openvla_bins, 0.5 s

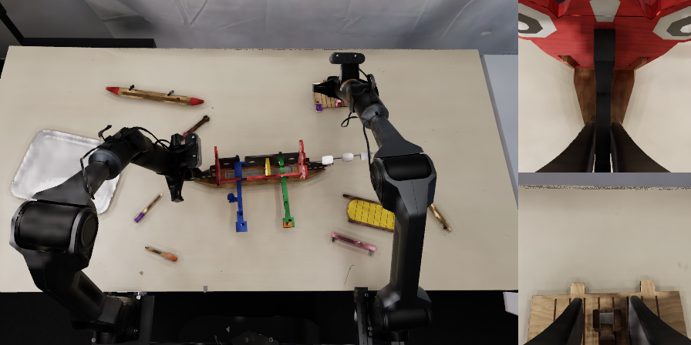R 218 -251 1054, -6 -36 93, 100 -5 4, 31. L -156 6 931, 48 27 84, 9 93 -35, 9. Camera 933, 2 -34 -94

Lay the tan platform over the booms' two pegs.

128 128 128 128 128 128 85 128 128 128 128 128 128 0
